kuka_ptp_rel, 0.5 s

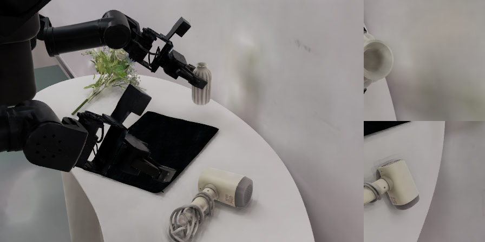R joints 57 -9 -2 -143 -6 29 3, 256 -217 156, 81 14 -57, 15 -99 -3, 107. L joints -7 21 -15 -96 20 42 -2, 552 199 122, 78 -24 -58, -30 -95 -1, 56. Camera -63 -1020 736, 36 80 -48, 91 -41 0

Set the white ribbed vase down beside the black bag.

L: PTP_REL {A1 0.36, A2 -0.22, A3 -1.92, A4 -1.30, A5 -0.16, A6 0.37, A7 0.06}
L: GRIP(15.5)
